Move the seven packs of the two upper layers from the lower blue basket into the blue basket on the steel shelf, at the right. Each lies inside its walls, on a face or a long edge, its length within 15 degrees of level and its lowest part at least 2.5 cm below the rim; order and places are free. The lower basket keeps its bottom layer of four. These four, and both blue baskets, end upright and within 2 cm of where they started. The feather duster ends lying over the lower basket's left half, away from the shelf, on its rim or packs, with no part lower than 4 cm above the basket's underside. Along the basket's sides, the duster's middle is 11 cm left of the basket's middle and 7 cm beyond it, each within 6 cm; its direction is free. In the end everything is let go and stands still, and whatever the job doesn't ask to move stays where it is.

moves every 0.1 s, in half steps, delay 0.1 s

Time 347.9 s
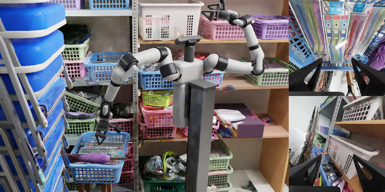C521 R593546730415480550553469579089e665627684 L434733653480598499498499400082e479607635

L496500507
L495498504
L495498504
L495498504
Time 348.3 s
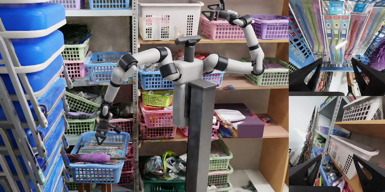C521 R593546730415480550553469579089e665627684 L433733654480598500498500400082e479608635

L496498502
hold
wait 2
L488518499
L478536497
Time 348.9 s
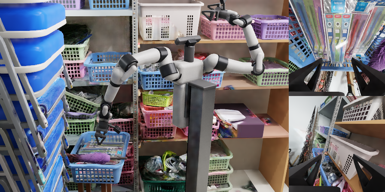C521 R593546730415480550553469579089e665627684 L431734654479598501499500400082e478609636

L490530501
L496526502
L487526501
L487528501
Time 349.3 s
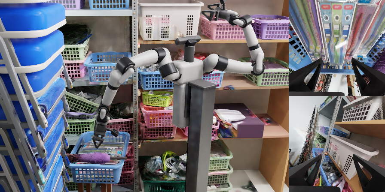C521 R593546730415480550553469579089e665627684 L428740653479598500499500400082e474614640

L498522503
L497516501499502497496
L494512501
L496514502
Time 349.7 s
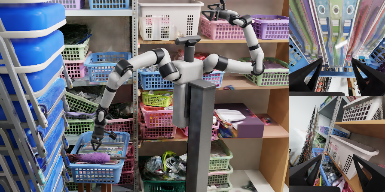C521 R593546730415480550553469579089e665627684 L425743653479598500498500400079e472618642

L499516502
L500514500
L499514502
L501510503
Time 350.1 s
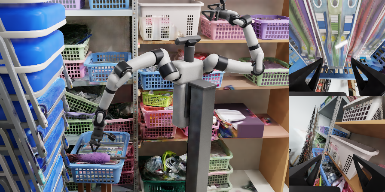C521 R593546730415480550553469579089e665627684 L424746653479598500498500400079e471620644

L503504502
L506502502
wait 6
L500506500
L500510500
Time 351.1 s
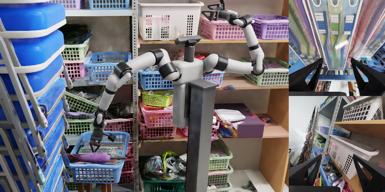C521 R593546730415480550553469579089e665627684 L424747653480598501498500400079e471622645

L497514501
L494512501
L497506501
hold
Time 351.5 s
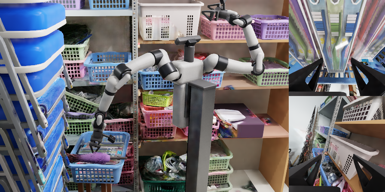C521 R593546730415480550553469579089e665627684 L424749653480598501498500400079e470623646

hold
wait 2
L498512499499500502494
L498524499500500500494
L500520500500500500479
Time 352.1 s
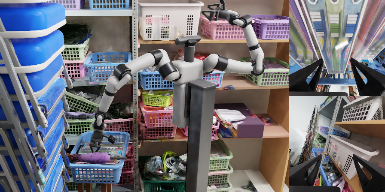C521 R593546730415480550553469579089e665627684 L424751653480598501498500400073e470624646

L501508498500500500482
L501502498500500500485
L501502498500500500485
L499502497499500502485
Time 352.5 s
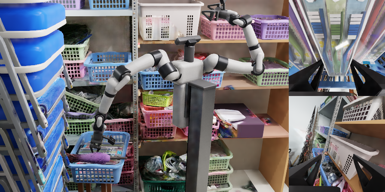C521 R593546730415480550553469579089e665627684 L424752653480598501498500400070e470624646

L498474496
L496444495
L492410494
L484390492
L487384494
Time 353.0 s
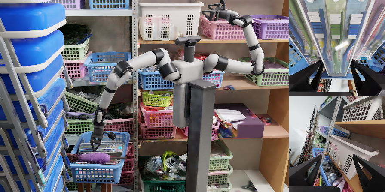C521 R593546730415480550553469579089e665627684 L425739654481598502498501400070e474616641

L489388495
L491406496
L493424493
L497460493
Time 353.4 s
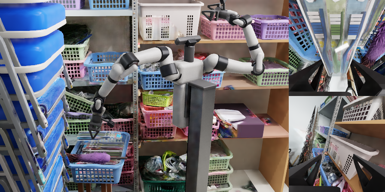C521 R593546730415480550553469579089e665627684 L424721654480598502498501400070e480605634

L496482495
L498494496
L499496497
L499496497
L497494498
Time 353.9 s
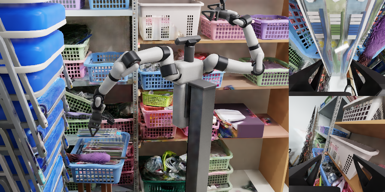C521 R593546730415480550553469579089e665627684 L424719653480598502498501400070e482603632

L499496497
hold
hold
hold
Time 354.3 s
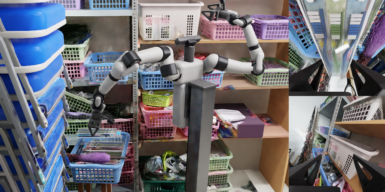C521 R593546730415480550553469579089e665627684 L424719653480598501498501400070e484602631

hold
L503464521
L505430542503500499490
L502404562506498502490
L498396564508496503490
L507396565507498500490
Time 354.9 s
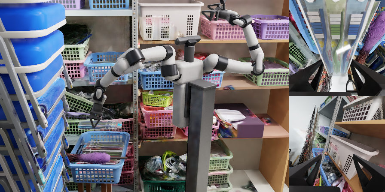C521 R593546730415480550553469579089e665627684 L426703662480598501498501400070e489598626

L507396562506498502490
L505396564506498502490
L508398563506498502490
L508398563
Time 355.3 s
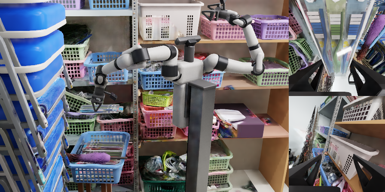C521 R593546730415480550553469579089e665627684 L428682674479598503500503400070e495595622

L510398564504500501490
L510398564507500500490
L511400565
L512400568504502501490
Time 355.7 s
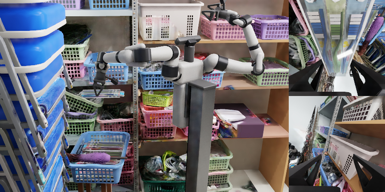C521 R593546730415480550553469579089e665627684 L429662685479598505502505400070e496593621

L511400573504502501490
L513400571504500501490
L511400570506500499490
L507404572507498500490
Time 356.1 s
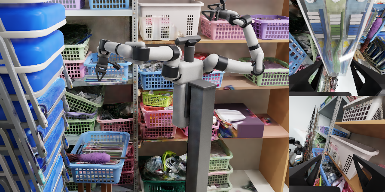C521 R593546730415480550553469579089e665627684 L432642699480598507501507400070e494591625

L505410578506498502490
L509434580
L505456578506502499490
L504468573
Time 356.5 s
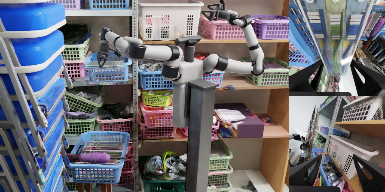C521 R593546730415480550553469579089e665627684 L433628713478597510502510401070e489589632

L502478547
L504490555504500498490
L500498568
L500496579503500499490
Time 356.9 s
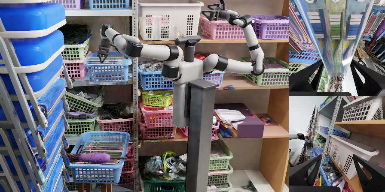C521 R593546730415480549553469579089e665627684 L433624724479597512503513401070e485589639

L504498558
L499500555503500499490
L494500563
L495500579506500499490e488494564
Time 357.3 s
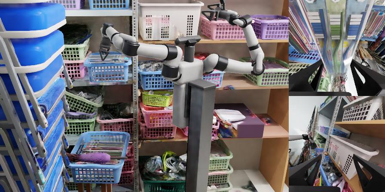C521 R593546730415480549553469579089e665627684 L432623736478597513503514401070e481589648

L506506559e497490551
L505498561
L501484573507502500490
L503490586507502500490
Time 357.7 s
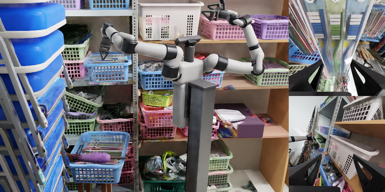C521 R593546730415480549553469579089e665627684 L432623747479597515503516401070e480588658

L506506559
L503512557
L498504568504498498490e504500565
L498500578e508500578
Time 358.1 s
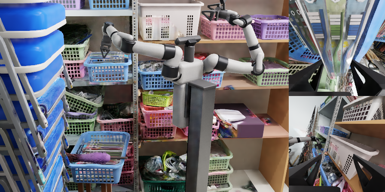C521 R593546730415480550553469579089e665627684 L431624759479597515504516401070e479589669

L511498563
L513516557
L502542554500502500490
L497540541
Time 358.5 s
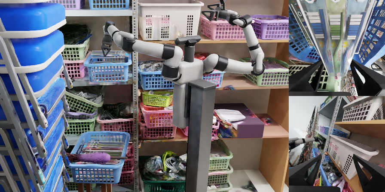C521 R593546730415480550553469579089e665627684 L432627770478596515503516401070e480590679

L506546528498502496490e507506533
L502546518497500498490e508504524
L504550515496502499490
L508552517497502498490
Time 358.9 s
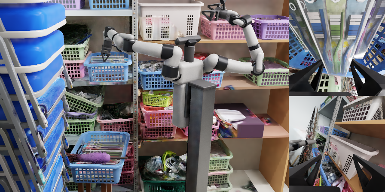C521 R593546730415480550553469579089e665627684 L432636773479597511503512401070e480593685

L504558512494500498490
L502562511
L504538512498502499514
L503512509501502498509e505500511
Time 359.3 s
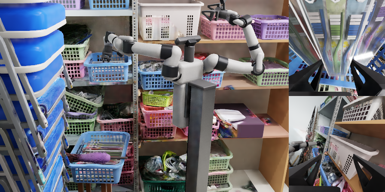C521 R593546730415480550553469579089e665627684 L431647773479598507503508400072e479595687

L506500509501500498507
L504498508
L504502508
L504504505
